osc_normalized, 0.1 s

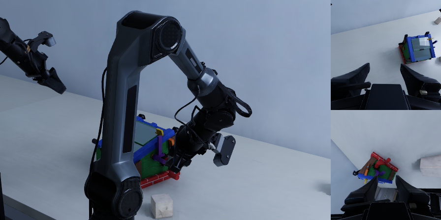R 305 -194 103, 17 68 -71, -86 -24 -44, 48. L 291 210 209, 62 -25 -74, -36 -93 1, 85. Camera -577 -894 577, 73 61 -31, 64 -77 0

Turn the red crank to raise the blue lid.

[0.013, -0.024, -0.041, 0.060, 0.096, -0.116, 0.03, 0.000, 0.000, 0.000, 0.000, 0.000, 0.000, -0.70]
